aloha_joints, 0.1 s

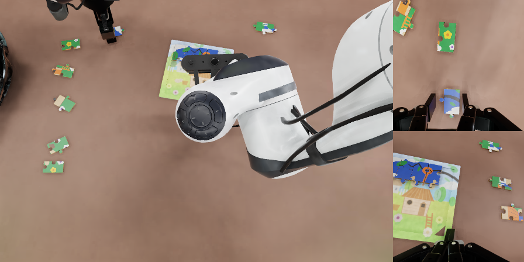R joints 48 29 8 -123 -59 144 107, 361 -87 19, 44 -15 -88, -1 -99 16, 0. L joints -48 38 16 -105 -18 138 -129, 531 182 20, -5 0 -100, 96 28 -5, 43. Camera -4 -24 866, 33 0 -94, 3 -100 1
[-0.843, 0.667, 0.273, -1.833, -0.306, 2.412, -2.245, 0.47, 0.845, 0.504, 0.140, -2.148, -1.034, 2.516, 1.859, 0.00]

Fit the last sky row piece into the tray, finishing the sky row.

[-0.830, 0.682, 0.259, -1.815, -0.318, 2.411, -2.220, 0.48, 0.845, 0.504, 0.140, -2.148, -1.034, 2.516, 1.859, 0.00]
